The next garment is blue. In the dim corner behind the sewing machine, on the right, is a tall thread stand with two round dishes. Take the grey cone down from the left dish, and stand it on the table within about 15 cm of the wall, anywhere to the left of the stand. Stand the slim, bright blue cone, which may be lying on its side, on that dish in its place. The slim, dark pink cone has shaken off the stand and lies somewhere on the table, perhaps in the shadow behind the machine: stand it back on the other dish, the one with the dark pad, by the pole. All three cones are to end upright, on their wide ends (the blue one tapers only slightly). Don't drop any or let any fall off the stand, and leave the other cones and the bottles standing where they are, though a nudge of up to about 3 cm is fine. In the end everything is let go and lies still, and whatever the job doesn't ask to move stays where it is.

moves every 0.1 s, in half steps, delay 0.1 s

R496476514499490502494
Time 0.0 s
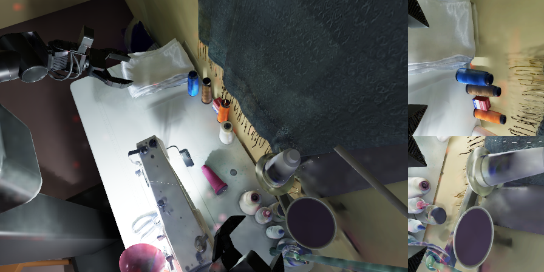C566 R534647252560558556568500427103e413599200 L436675390580557518520503402104e337593322

R492454527497482503494
R503432546496474500487e560486442
R508428559496470500489e584488442
R519434564493468501488
R524438573495468502492
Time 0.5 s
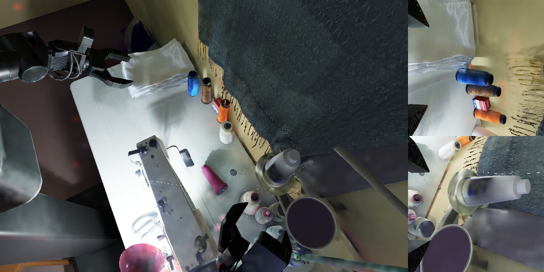C566 R534635261546562564581501441090e425597192 L436675390580557518520503402104e337593322

R525442565496472500500
R520450556496478500500
R512472530497488501500
R508488512
hold
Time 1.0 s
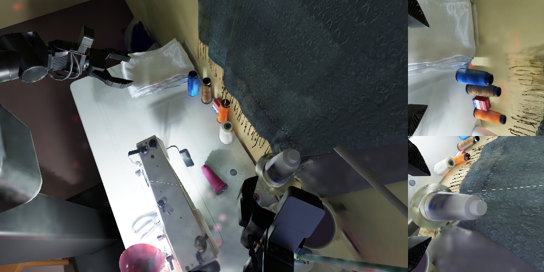C566 R538624273533564569590500457085e447596189 L436675390580557518520503402104e337593322

hold
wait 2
R509504519494500504500
R519506540487500505500
R528498553485498504500
R527496550487498505500
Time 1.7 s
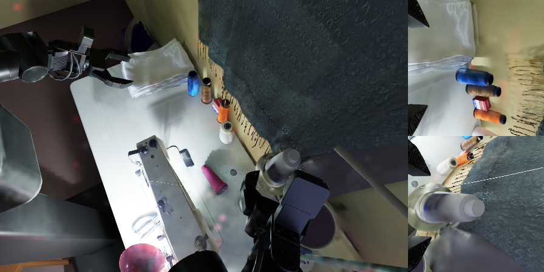C566 R539627278530570565590501457085e455596192 L436675390580557518520503402104e337593322

R521494532493500501500
R517494525494500499494
R515502525490500502494
R515498525492500503495
R511496514496500500460
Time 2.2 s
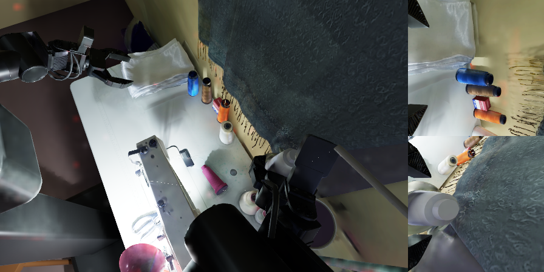C566 R543627286527576559590501457080e468595198 L436675390580557518520503402104e337593322

R506496505498500499460
R503500499500500500460
R503500499501500498460
R501500498501502498460
R501500498500502500460
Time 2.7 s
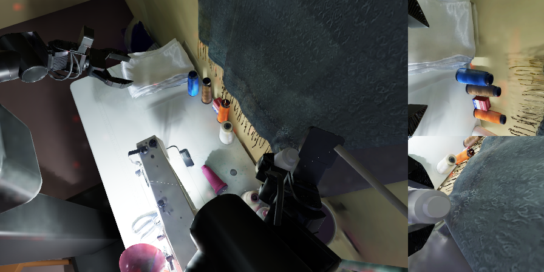C566 R544626287527576558590500457052e471594200 L436675390580557518520503402104e337593322

R501500498500500500460
R500480500
R500460500
R503464503
R505480503
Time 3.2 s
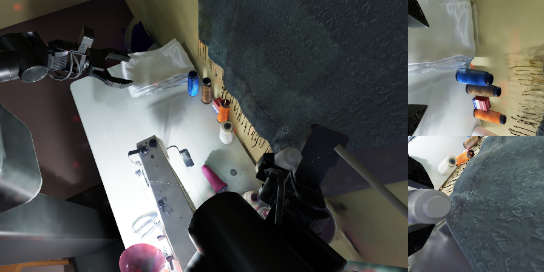C566 R544623286527577558590501457052e472593200 L436675390580557518520503402104e337593322

R502494501
R502496501
R501496503
R501496503
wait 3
R480494524503494497490
R459492545509486495490
R457498546508486497490
R456504543507486499490
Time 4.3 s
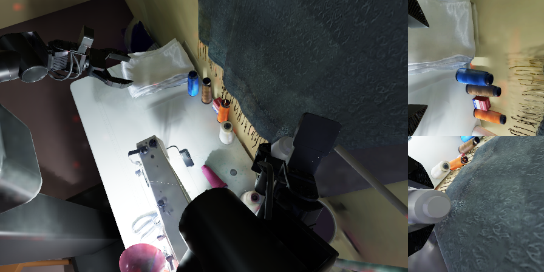C566 R540620292526574562593499462052e472594201 L436675390580557518520503402104e337593322

R451502552508486497490
R443506555507486499490
R462506535504490500490
R467514533504492502490
R460524543502492501490
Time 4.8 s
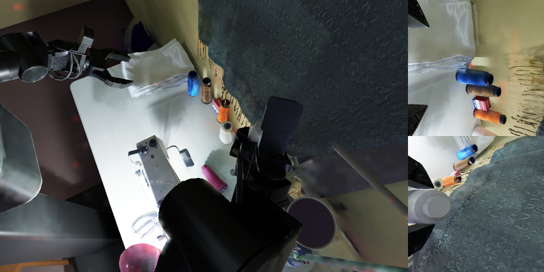C566 R530620303520570569596499472052e468597203 L436675390580557518520503402104e337593322

R447532553502490501490
R465522532501494503490
R470530530501496503490
R471540539499496502490
R458552549498494504490
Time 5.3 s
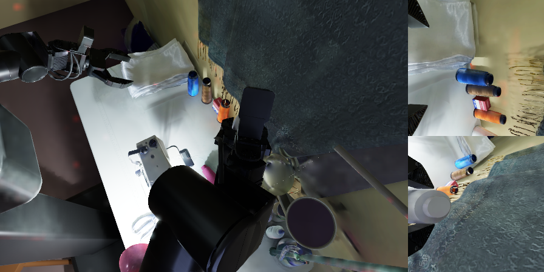C566 R522626312516569571597500478052e466599206 L436675390580557518520503402104e337593322

R472532531
R477532531
R478544538497498501490
R465556548497496503490e499510526
R479534530
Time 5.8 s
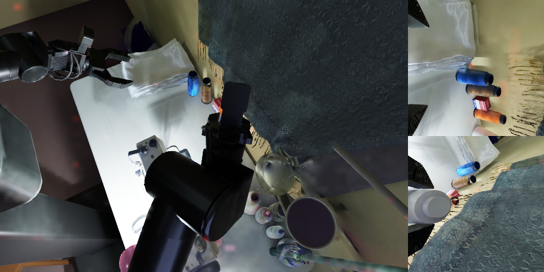C566 R515636322514570570598501480052e463602211 L436675390580557518520503402104e337593322

R479534530
R478544538499498502490
R465558548497496503490
R479536530
R479534530
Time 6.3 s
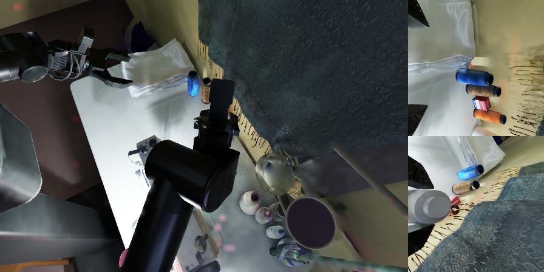C566 R509647330512571569598501482052e462604216 L436675390580557518520503402104e337593322

R480546537497500501490
R466558544
R478534529
R479536526
R480550535497500501490
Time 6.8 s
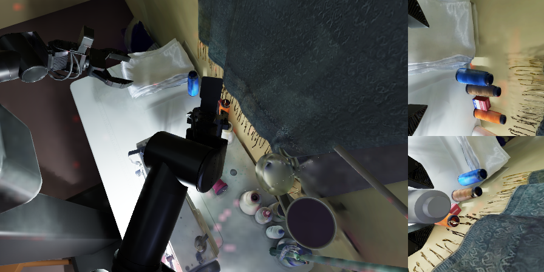C566 R505656338511572568598501482052e460606223 L436675390580557518520503402104e337593322

R467562542
R478536527
R482538525e508498517
R482550534496500498490e508498526
R475564535
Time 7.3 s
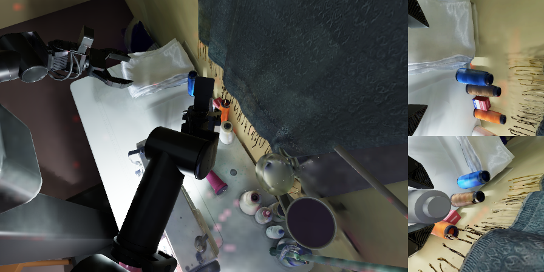C566 R500668346511573567598502482052e458607229 L436675390580557518520503402104e337593322

R481536526
R485540524497502501490
R489548528
R481552531496502500490e510496536
R486544525e518492528
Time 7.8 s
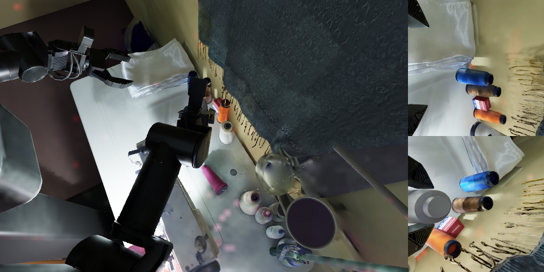C566 R496680353512575566598501481052e457607236 L436675390580557518520503402104e337593322

R495520515
R494516513498502499490
R493520515
R490520517e514494517
R494516513e520492514
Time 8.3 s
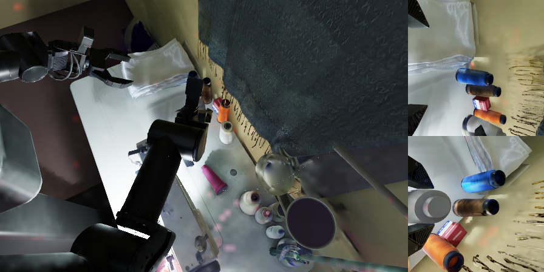C566 R494686357513575564598501479052e459606241 L436675390580557518520503402104e337593322

R499514506496500498490
R497516505
R493514510
R492512512e514492513
R497508507498502499490e519492507
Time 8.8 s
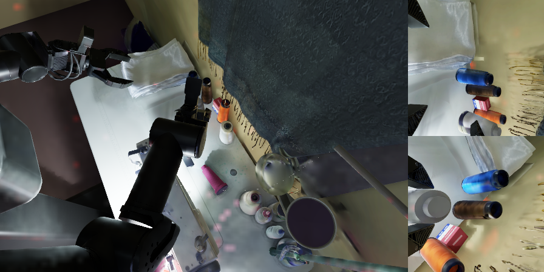C566 R493689359513576563598501478052e461605244 L436675390580557518520503402104e337593322

R502504501
R503504497
R499504497
R499504497
hold
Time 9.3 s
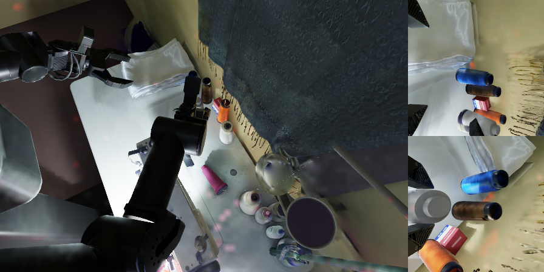C566 R493690360514577563598500478052e463604246 L436675390580557518520503402104e337593322

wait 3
R500512500
R500520500
R497520501
R497514505
R497510505e517492506
R498510504e519492507
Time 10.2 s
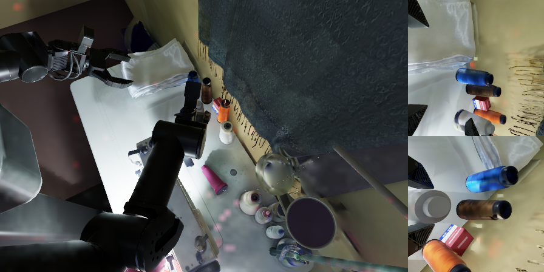C566 R493695360514577563597501477052e463604247 L436675390580557518520503402104e337593322

R506510501
R503514499
R499510502
R495500506
R497500503e508496502
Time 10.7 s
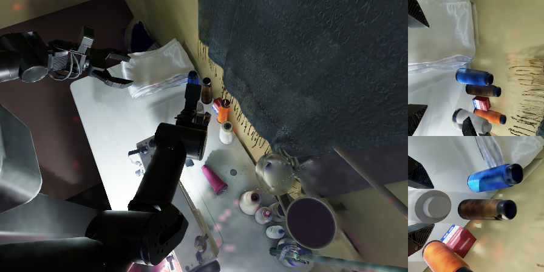C566 R494697360515577563597500477052e465603248 L436675390580557518520503402104e337593322

R497500503e509496500
hold
hold
hold
hold
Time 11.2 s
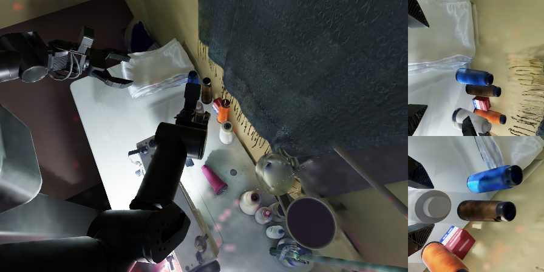C566 R493697360514577563598500478052e466603249 L436675390580557518520503402104e337593322

hold
hold
hold
hold
R500500500500500500524
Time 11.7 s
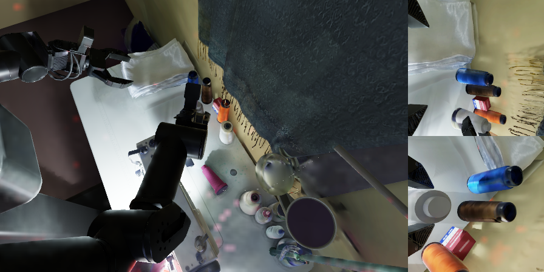C566 R493697360514577563598500478052e466603249 L436675390580557518520503402104e337593322

R500500500500500500524
R500500500500500500521
R501500498500500500509
hold
hold
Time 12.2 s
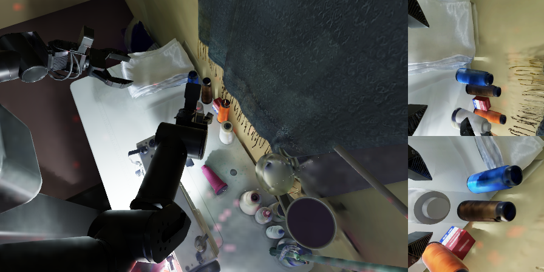C566 R493697360514577563598500478074e466603248 L436675390580557518520503402104e337593322

hold
hold
R493476481
R489454462
R492442441501498498500
R493438430503496499500
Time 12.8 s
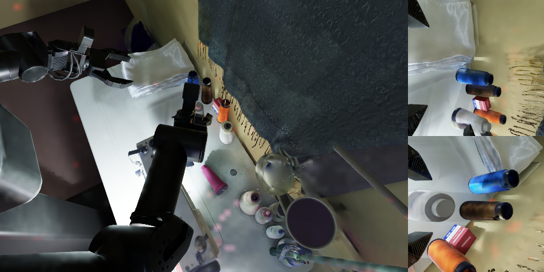C566 R492691355514577563598500478074e467603240 L436675390580557518520503402104e337593322

R505468427503490497500
R519498430504484495500
R524516425504480495500
R517514449502488496500
R518512447499486493500
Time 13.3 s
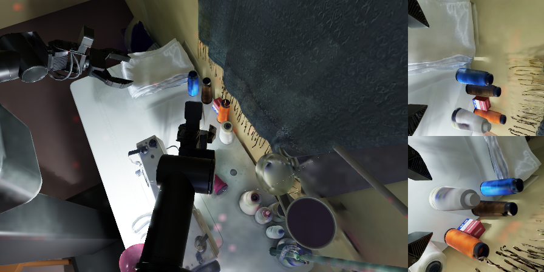C566 R495686338509574567599498489074e473600220 L436675390580557518520503402104e337593322

R516508441500478491500
R529514423498476490500
R519508454499486493500
R520510452495486491500
R517508444492476488500
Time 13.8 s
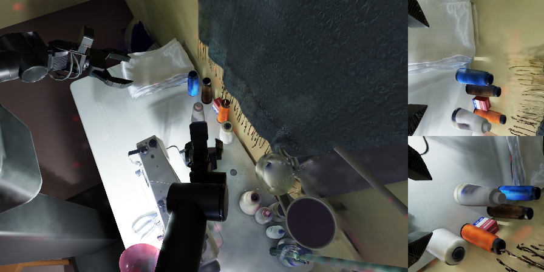C566 R499688325503574568599491505074e477595211 L436675390580557518520503402104e337593322

R523510445492480488500
R521508450491478487500
R520512443485472484500
R525512441480470482500
R520512448478472481500
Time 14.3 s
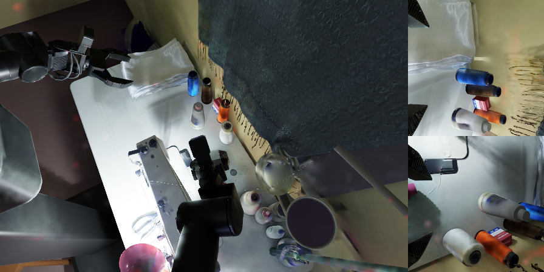C566 R503691311498580560594481529074e482590206 L436675390580557518520503402104e337593322

R516510457476474480500e512488499
R514510460475476482500e511492505
R509508471473482483500
R510510474470484484500
R500502496485490491500
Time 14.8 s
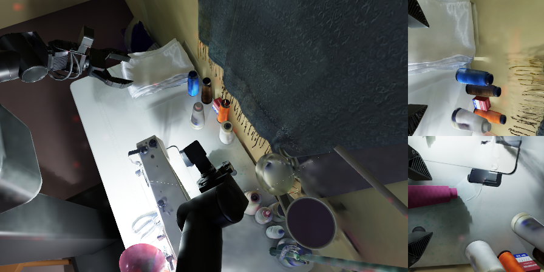C566 R507694299502592538582477553074e486586207 L436675390580557518520503402104e337593322

R500500500481496489500
R501506487470496484500
R487498500470498484500
R486496498472502485500
R485496504480502491500
